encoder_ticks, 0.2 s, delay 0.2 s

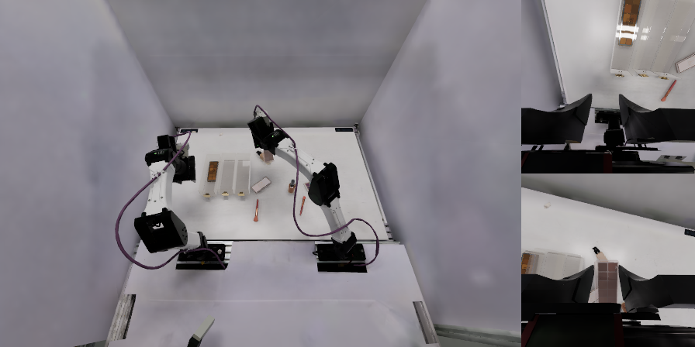R joints 42 130 128 -41 32 15, 482 20 210, 82 2 -57, 13 -98 15, 49. L joints 14 79 76 -64 3 7, 272 365 194, 40 4 -92, 10 -100 1, 55. Camera -196 25 966, 54 2 -84, 0 -100 -2
2520,3524,3501,1582,2407,2224,49,2204,2952,2908,1324,2081,2132,55

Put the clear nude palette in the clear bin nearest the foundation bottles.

2651,3704,3647,1691,2614,2388,6,2204,2936,2905,1315,2082,2138,55
